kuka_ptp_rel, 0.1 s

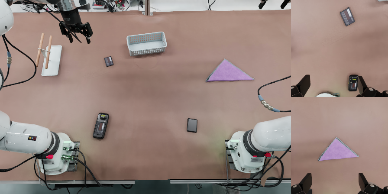R joints -1 1 0 -90 -1 86 3, 538 -532 454, -10 -3 -99, -3 -100 3, 88. L joints -8 7 -10 -105 -5 95 -7, 477 356 306, -33 -2 -94, -15 -99 8, 88. Camera -98 28 1036, 35 0 -94, -1 -100 0

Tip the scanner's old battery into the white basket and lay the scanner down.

L: PTP_REL {A1 -1.15, A2 1.05, A3 -1.15, A4 -3.85, A5 -1.13, A6 2.10, A7 -1.12}
